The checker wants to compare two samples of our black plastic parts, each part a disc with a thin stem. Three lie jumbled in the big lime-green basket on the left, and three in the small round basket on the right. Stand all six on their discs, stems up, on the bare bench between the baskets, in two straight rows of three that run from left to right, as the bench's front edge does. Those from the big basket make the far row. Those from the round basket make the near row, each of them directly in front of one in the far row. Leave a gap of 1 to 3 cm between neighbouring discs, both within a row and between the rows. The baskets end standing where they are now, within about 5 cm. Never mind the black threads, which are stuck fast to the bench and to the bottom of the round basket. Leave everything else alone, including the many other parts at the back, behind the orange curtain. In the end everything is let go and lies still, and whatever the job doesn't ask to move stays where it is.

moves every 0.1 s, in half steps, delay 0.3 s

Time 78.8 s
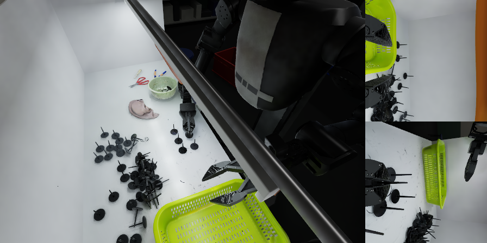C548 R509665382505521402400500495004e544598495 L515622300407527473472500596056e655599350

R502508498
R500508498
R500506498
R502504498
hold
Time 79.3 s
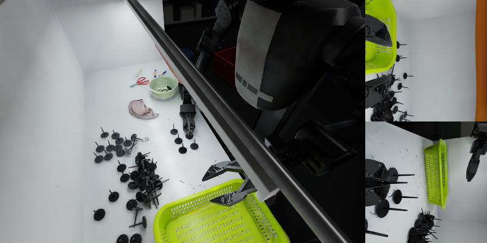C548 R509667382505521402400500495004e545599494 L515622300407527473472500596056e655599350

hold
hold
hold
R500500498500498500540
R500500500500498500540
R498500500500500500532
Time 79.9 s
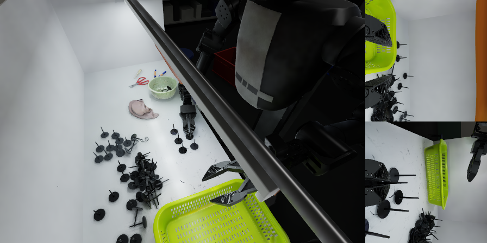C548 R510668382505521402400500495004e545600493 L515622300407527473472500596056e655599350

R500500500500500500514
R500500500500500500505
hold
hold
hold
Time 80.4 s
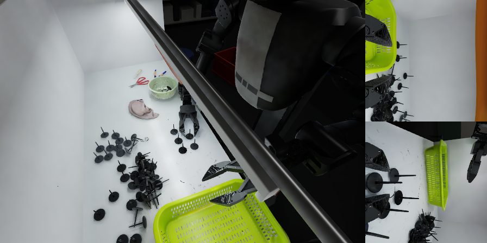C548 R510668382506521402400500494043e544600493 L515622300407527473472500596056e655599350

hold
R499488504
R499476506
R499472508
R499476508
R501476506
R501474506
